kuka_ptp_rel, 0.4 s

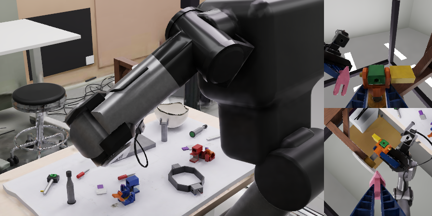R joints -72 -95 97 -118 -27 -36 84, 337 -98 352, 28 93 -23, -71 4 -71, 8. L joints -30 49 -60 -92 -155 41 70, 388 0 298, 41 -89 21, 91 41 -1, 22. Camera -554 884 768, 65 -65 -40, -71 -70 0

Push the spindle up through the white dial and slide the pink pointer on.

R: GRIP(0.0)
L: PTP_REL {A1 0.02, A2 0.81, A3 0.52, A4 -1.69, A5 0.45, A6 -1.02, A7 -0.02}
L: GRIP(0.0)
